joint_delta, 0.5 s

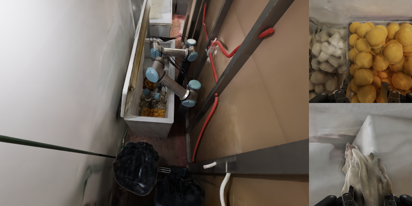R joints 96 -8 99 -132 -152 53, 387 -358 302, -27 -91 -31, 9 30 -95, 45. L joints 73 -33 124 -169 -86 -17, 420 325 353, -17 13 -98, 1 99 13, 59. Camera 330 1027 1851, 3 -45 -89, -100 -7 0

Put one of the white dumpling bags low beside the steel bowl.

R567378578508596365461 L500500500500500500501
